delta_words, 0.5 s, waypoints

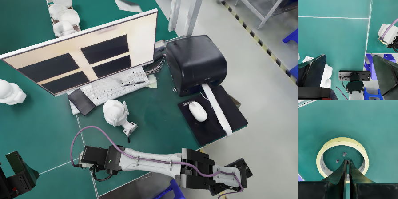R -161 786 30, -37 93 -3, -7 0 100, 4. L -360 503 -33, -18 89 42, 92 0 39, 87. Camera 806, 1 92 39, 100 -1 0

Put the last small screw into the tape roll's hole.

R right 0 tipaway 0 open 15 L right 0
